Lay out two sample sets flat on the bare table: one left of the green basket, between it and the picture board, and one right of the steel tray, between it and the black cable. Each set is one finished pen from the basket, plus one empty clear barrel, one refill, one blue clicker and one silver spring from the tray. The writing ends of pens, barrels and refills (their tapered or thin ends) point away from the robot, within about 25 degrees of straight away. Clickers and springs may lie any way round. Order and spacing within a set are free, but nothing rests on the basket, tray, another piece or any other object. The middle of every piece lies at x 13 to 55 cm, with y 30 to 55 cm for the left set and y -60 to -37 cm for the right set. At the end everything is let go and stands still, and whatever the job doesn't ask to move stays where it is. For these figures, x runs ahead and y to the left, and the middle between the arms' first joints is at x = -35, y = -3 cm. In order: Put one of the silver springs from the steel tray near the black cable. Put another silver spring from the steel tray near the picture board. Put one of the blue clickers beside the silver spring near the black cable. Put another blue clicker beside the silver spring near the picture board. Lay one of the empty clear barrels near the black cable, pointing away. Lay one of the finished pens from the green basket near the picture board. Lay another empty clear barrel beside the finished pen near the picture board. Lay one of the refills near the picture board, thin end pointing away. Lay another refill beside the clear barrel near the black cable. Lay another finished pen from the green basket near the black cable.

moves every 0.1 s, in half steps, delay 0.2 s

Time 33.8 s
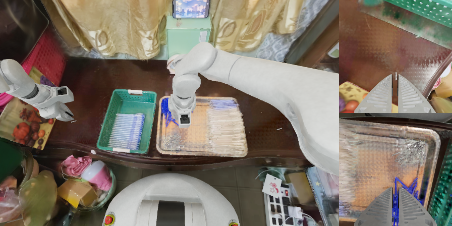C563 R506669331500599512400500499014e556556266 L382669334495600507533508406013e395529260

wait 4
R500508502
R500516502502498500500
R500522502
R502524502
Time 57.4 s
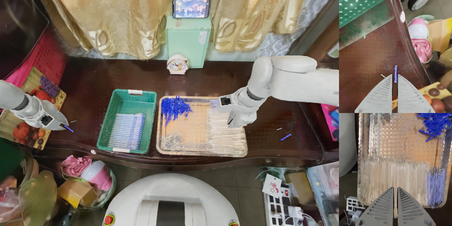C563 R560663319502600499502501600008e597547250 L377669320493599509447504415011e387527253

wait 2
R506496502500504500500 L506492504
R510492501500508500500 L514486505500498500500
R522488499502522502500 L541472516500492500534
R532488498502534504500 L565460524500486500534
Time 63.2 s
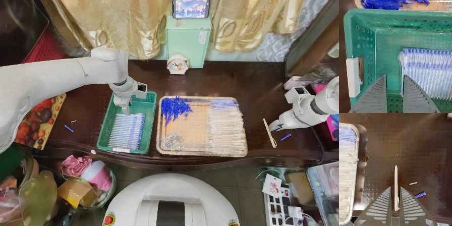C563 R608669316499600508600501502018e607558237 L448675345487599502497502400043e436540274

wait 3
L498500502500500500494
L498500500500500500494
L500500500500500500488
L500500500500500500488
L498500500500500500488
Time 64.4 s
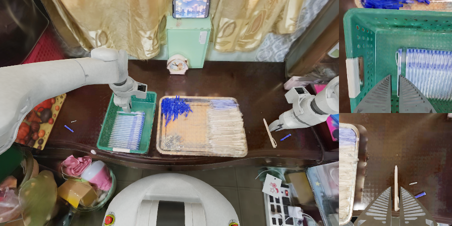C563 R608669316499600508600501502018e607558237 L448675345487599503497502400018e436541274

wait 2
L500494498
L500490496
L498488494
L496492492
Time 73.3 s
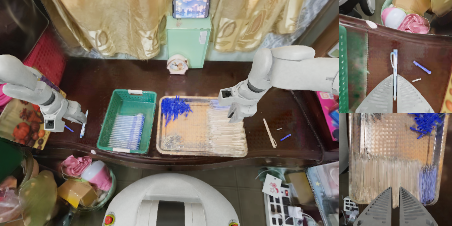C563 R562663326501600499503501600018e592544255 L392676327498599513400499497007e404532266

R500504496 L500502500500502502514
R500504498 L500502500500502502508
hold
hold
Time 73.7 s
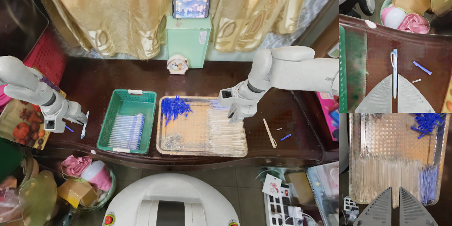C563 R562664326502600499503501600018e592544255 L392677327498599512400498498014e405533266

hold
hold
L500486500
L500470500
L498460500
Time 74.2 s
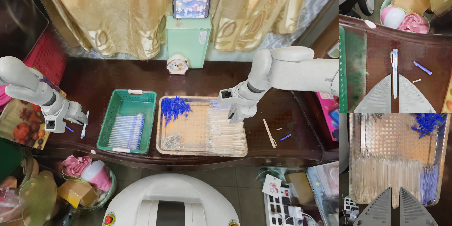C563 R562664326502600499503501600018e592544255 L392676327498599513400498498015e404532266

L500460498
L500474498
L502490498
L502498496
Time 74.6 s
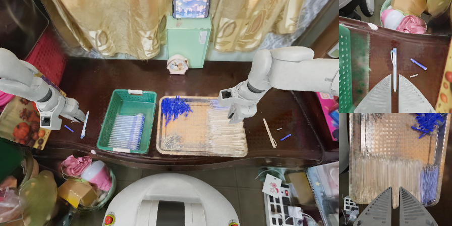C563 R562664326502600499503501600018e592544255 L392670328497599513400497499015e403528265

L502500494
L502500494
L502500496
hold
hold
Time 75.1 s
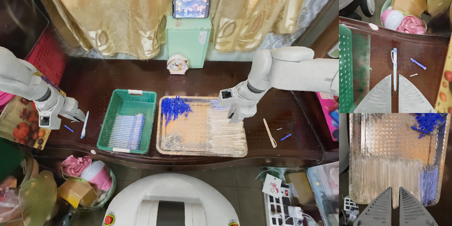C563 R562664326502600499503501600018e592544255 L392669327497599513400497499015e403527265

hold
R500508496500500500495
R500514494500500500495
R502516494500500500495
R502514496500500500495
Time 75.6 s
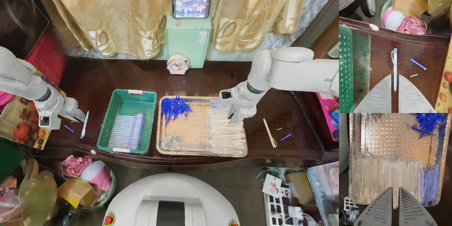C563 R562665325502600499502501600015e592544255 L392669327497599513400498498015e403527265

R502512498500500500495
R502512500502500500495
R502508502
R502506500
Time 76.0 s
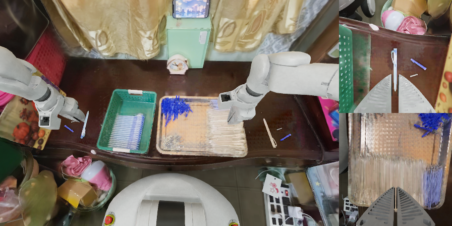C563 R562667324502600498502502600004e592546254 L392669327497599513400498498015e403527265

R502506500
R502506500
R502504502
hold
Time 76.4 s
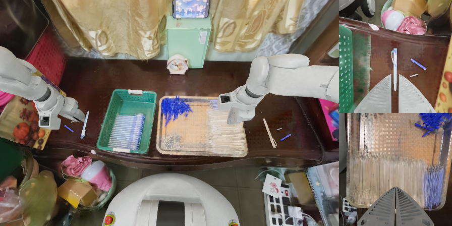C563 R562668324501600499502501600000e592546254 L392669327497599513400498498015e403527265

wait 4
R500504502
R500508500
R500506500
R504500500
R506494500
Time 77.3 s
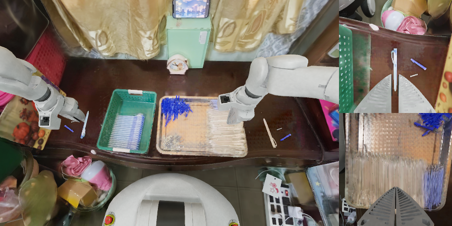C563 R562669325502600499502501600000e592547254 L392669327497599513400498498015e403527265

R516490499
R522490499
R524492501
R522496501
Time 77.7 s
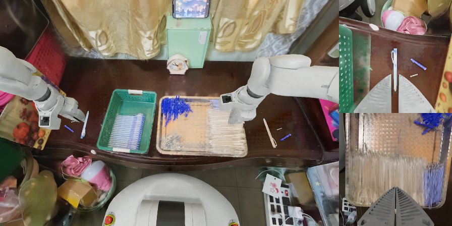C563 R564668325502600499502501600000e592546254 L392669327497599513400498498015e403527265

R516496501
R514498501
R518498501
R518498501
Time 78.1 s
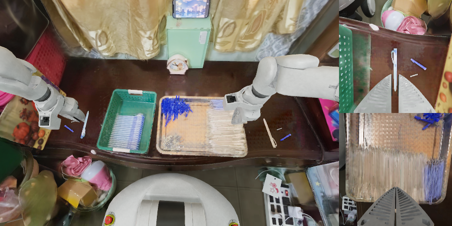C563 R567668325501600499502501600000e594546253 L392669327497599513400498498015e403527265

R516496499
R518496499
R518496499
R516496499
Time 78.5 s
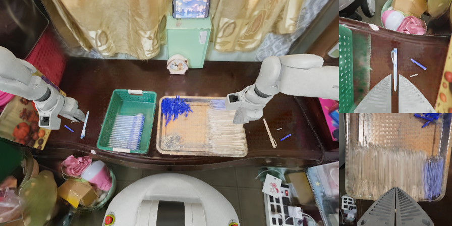C563 R569668325501600499502500600000e595546252 L392669327497599513400498498015e403527265

R514496499
R510496499
R508496500
R506496500
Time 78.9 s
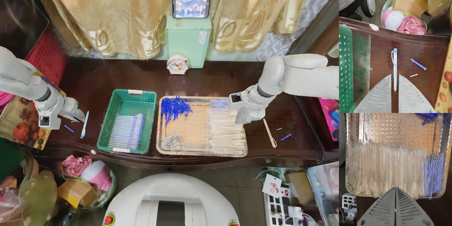C563 R571668325501600499502501600000e595546252 L392669327497599513400498498015e403527265

R504496500
R500500500
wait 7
R502494500
R504488500
R520484501500500500526
R528484504500500500526
R528486504500500502518
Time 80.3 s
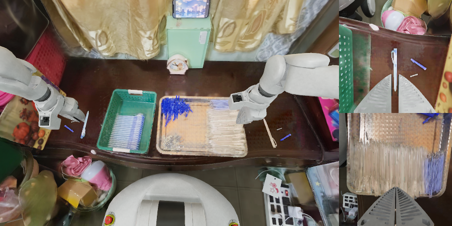C563 R572667324502600499502501600004e596546251 L392669327497599513400498498015e403527265

R522490505
R514492505
R510492505
R510494503
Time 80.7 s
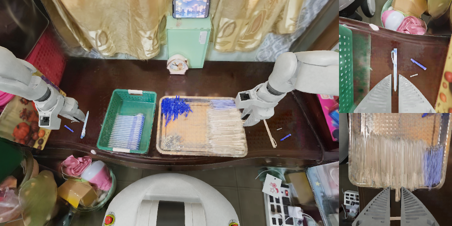C563 R577665324502600498503502600026e598545250 L392669327497599513400498498015e403527265

R510494503
R510494503
R510494503
R510494503
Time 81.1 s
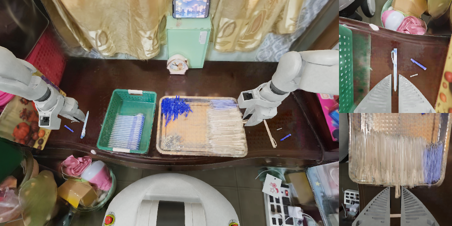C563 R580665325501600498503502600026e598545249 L392669327497599513400498498015e403527265

R506494504
R502496504
R498496504
R498496502
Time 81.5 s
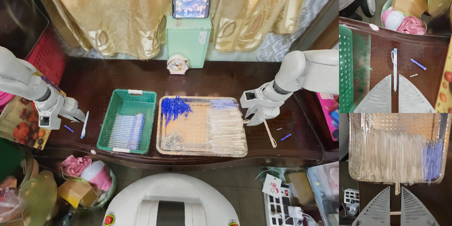C563 R582665325501600498503501600026e599545249 L392669327497599513400498498015e403527265

R498496502
R498496502
hold
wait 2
R502514502
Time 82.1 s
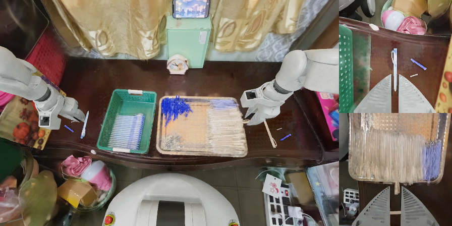C563 R582664325501600499503501600026e599545249 L392669327497599513400498498015e403527265

R506528502
R506532500
R500526500
R498516502
R496512502
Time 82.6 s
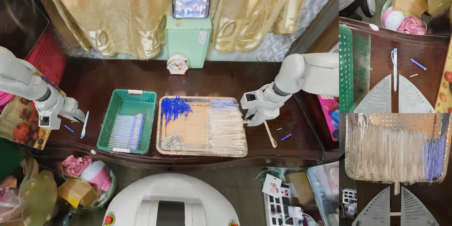C563 R583668325501600499503501600026e598547249 L392669327497599513400498498015e403527265

R496510502
R496508502
R496506502502500500495
R496504502502500500495
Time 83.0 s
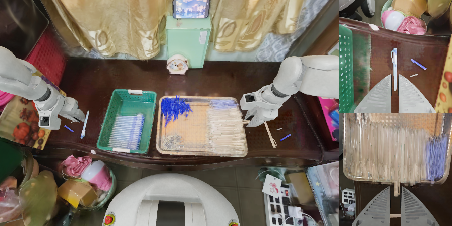C563 R583670325502600499502501600026e598548249 L392669327497599513400498498015e403527265

R498502500500502500495
R500500502500502500495
R500500502500502500495
R498502500500500500495
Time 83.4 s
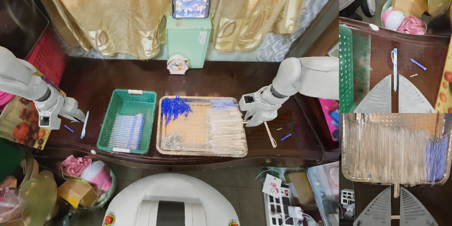C563 R583670325501600499502501600018e598548249 L392669327497599513400498498015e403527265

R498502498500500500495
R498502498500500500495
R500502500500500500495
R500502500500500500508
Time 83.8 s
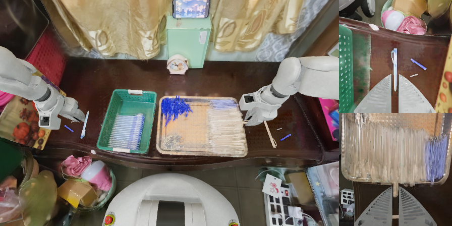C563 R583670325502600499502501600013e598548249 L392669327497599513400498498015e403527265

hold
R500494500
R500488500
R500464500
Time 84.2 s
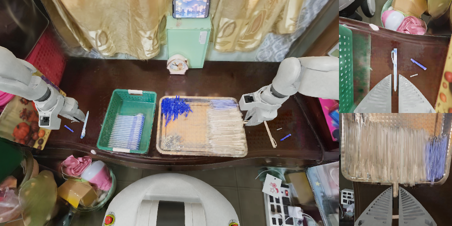C563 R583670325502600499503501600013e598548249 L392669327497599513400498498015e403527265

R502440502
R504454504
R504480504
R506496500
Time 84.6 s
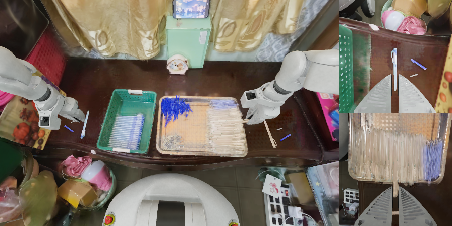C563 R582664325501600499502501600013e599545249 L392669327497599513400498498015e403527265

R506496500
R506496500
R506496500
hold
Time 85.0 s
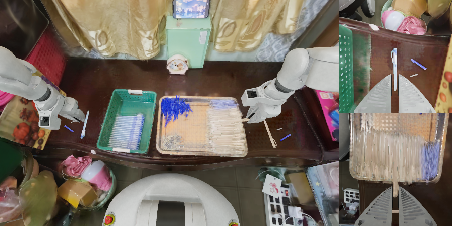C563 R582663325501600499502501600013e599544248 L392669327497599513400498498015e403527265

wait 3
R494496500500502502500 L506488500502500498500
R488490501500506504500 L512476499
R460480500499516512500 L532454500508498492500
R434472500497526520500 L554438499511496487500
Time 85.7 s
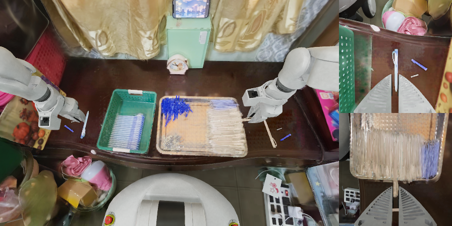C563 R583662325501600499503501600013e600544248 L393668327498599513400498498015e401526263

R410470497496538528500 L582426500515494483500
R392468496494546534500 L600420501519494479500
R384470494492550538500 L614430498521494475508
R385474488492552538500 L620442497521494473508
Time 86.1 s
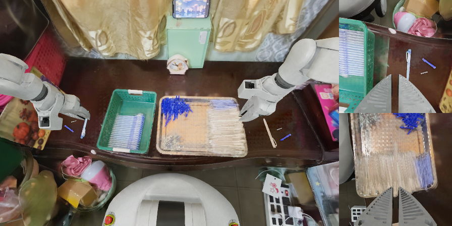C563 R568656325485599498524505597013e600543248 L406658325506598519400507496015e393517255

R385476488492552536500 L626456495523494473505
R385476486490552537500 L628464495523492473500
R385476484490552539500 L630470493522492471500
R387478482490552539500 L630472493523492473500
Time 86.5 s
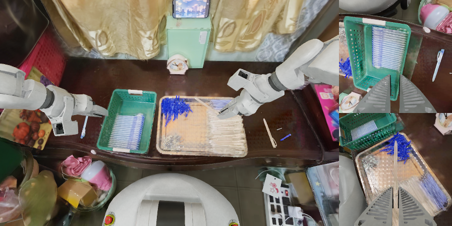C563 R546650325462592503551518584013e602545245 L427649324520593532403523495022e382515243

R395486484492546532500 L630474491521492473500e487520489
R401494487492540529500 L629476487521494473500e498518506
R418502496495528522500 L630470491523494473500
R438510501497520516500 L631474487521494473500
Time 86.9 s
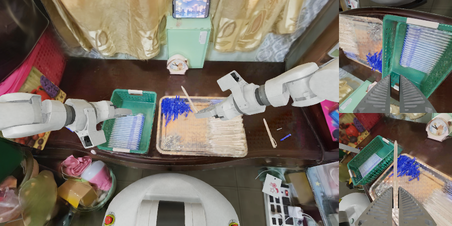C563 R520643323441579518571540558013e607552239 L457643322537580548411545495022e377521238

R458512504499512510500 L629478485519494473500
R476512503500504504500 L627482481519494475500
R486506503 L614492488515496479500e561544581
R492500504 L600502491509498483500
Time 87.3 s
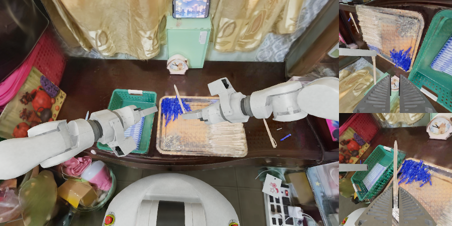C563 R510645322437574523573547549013e608556237 L480637322547565560420559499022e379526243

R496498504 L577514510505498490500
R496498506 L559530519502498494500
R496498506 L539534526
R498498504 L531534524
